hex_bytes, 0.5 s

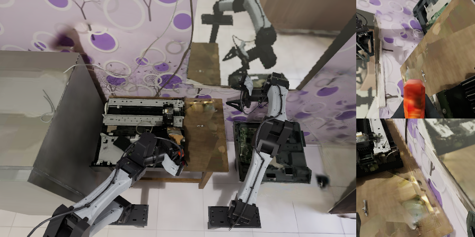R 269 835 594, -85 42 31, 35 2 94, 98. L 26 824 320, 80 45 40, -25 85 -46, 10. Camera 994, 2 87 49, 100 -2 0

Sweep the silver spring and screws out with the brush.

8008008008008008000007FFA4177781B791937FFF
